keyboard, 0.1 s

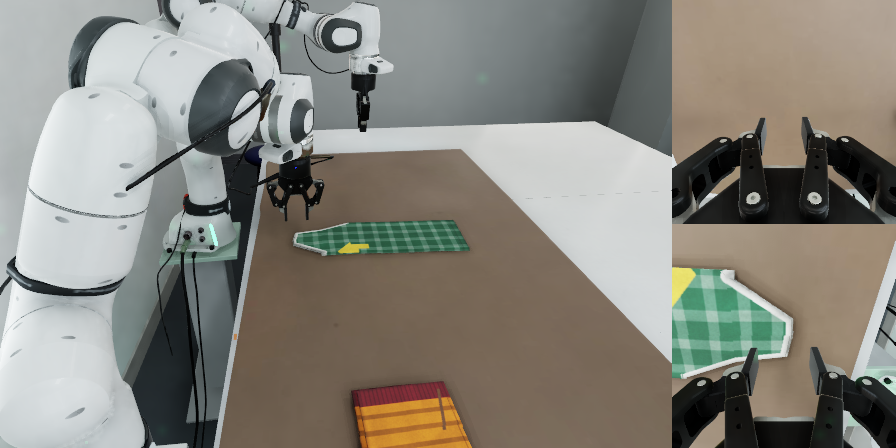R -101 512 952, -2 100 0, -99 -2 -15, 50. L 81 394 1327, 0 100 0, 5 0 -100, 41. Camera 595, 0 49 87, 100 0 0

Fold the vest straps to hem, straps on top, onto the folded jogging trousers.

R> a1 f2 w3 L> x1
